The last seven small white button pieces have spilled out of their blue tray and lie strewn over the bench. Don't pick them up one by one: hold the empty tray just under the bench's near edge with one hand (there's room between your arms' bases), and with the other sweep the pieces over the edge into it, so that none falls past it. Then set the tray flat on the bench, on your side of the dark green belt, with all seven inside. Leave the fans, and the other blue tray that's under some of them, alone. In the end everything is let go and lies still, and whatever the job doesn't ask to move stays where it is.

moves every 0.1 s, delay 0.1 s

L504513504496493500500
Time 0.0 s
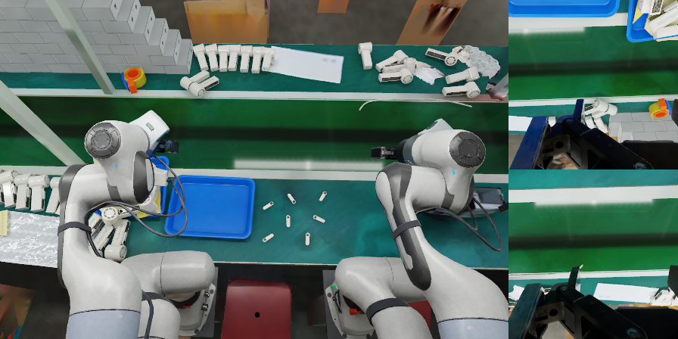C562 R602708373500588548400498503088e586665223 L428703377498587549400496503088e443664228

L508526508492486500500
L512538512489479500491
L512543516486476501491
L510544519486474501487
L509544521486474500500
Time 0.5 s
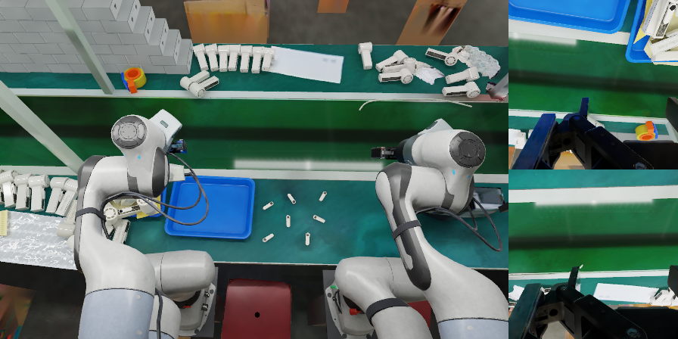C562 R602708373500588548400498503088e586665223 L432714378491592539401496485079e446659234

L510541522486474499492
L512539522487475499500
L514539523487475498492
L515539522486475498500
L515540521486475498492
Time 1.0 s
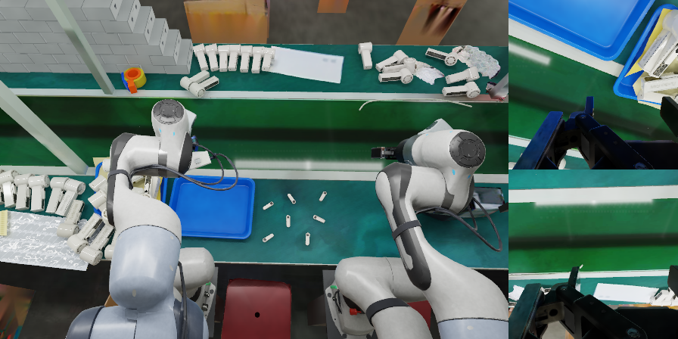C562 R602708373500588548400498503088e586665223 L436731383481596519411491456069e453647253

L515540521485474498500
L516540520485474498492
L516540520485474498500
L515540521485475499492
L513540521485475499500
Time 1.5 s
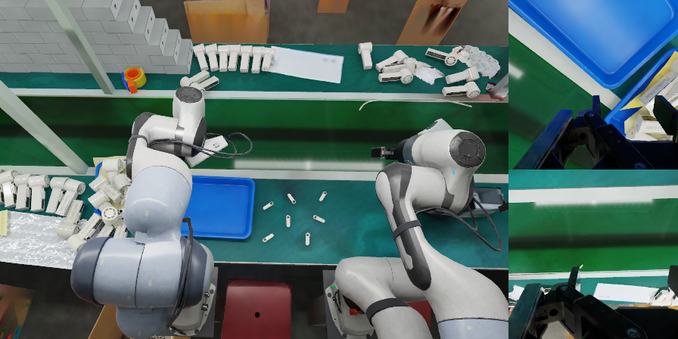C562 R602708373500588548400498503088e586665223 L442747388481598496429484432058e453639279

L512540521485476500493
L512540522485476500500
L513540522485476500493
L513541522485476500500
L513541521485476500493
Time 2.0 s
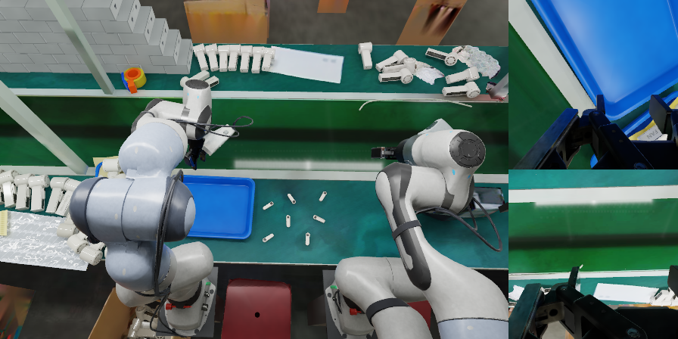C562 R602708373500588548400498503088e586665223 L448763393488596474452471417049e444640306

L513541521485476500500
L512538520486477501492
L509534519487480501500
L507528516489483501500
L505517512493489502500
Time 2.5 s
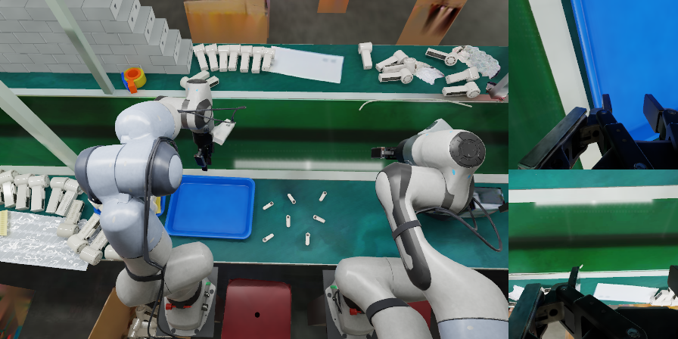C562 R602708373500588548400498503088e586665223 L453778398500590456477457412039e435649330

L505512510494491502500
L506508508495492502500
L505506507495492502500
L505506506495493501500
L506506505495493500500
